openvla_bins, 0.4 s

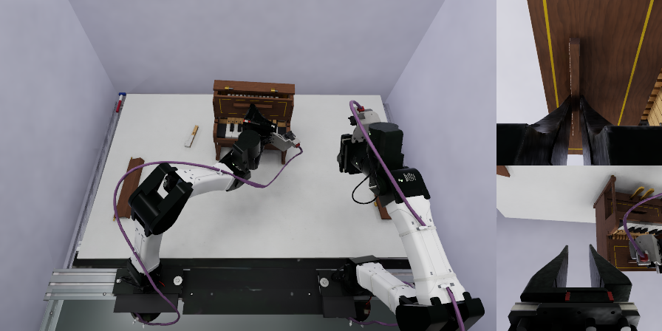R 265 -26 828, -15 -39 91, -99 13 -10, 27. L 19 -176 931, 28 -85 44, -1 46 89, 7. Camera 971, 1 -51 -86

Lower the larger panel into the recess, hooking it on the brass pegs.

128 128 128 128 128 128 76 128 128 129 127 127 128 0
